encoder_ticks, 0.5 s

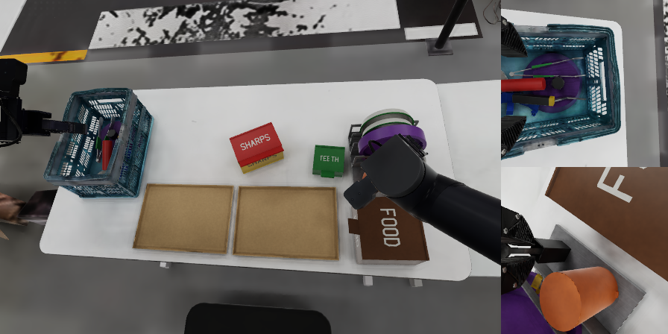R joints -64 -63 99 -92 43 21 58, 467 -477 93, 30 -44 -85, 83 56 0, 12. L joints -91 62 -98 -79 108 52 20, 559 398 219, 41 -4 -91, -9 -100 0, 70. Camera 143 -205 858, 41 16 -90, 4 -99 -16
1323,1327,3177,997,2542,2283,2712,12,1016,2754,932,1147,3280,2637,2276,70

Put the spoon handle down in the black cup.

1322,1327,3177,993,2544,2287,2717,42,997,2800,933,1083,3298,2675,2298,70
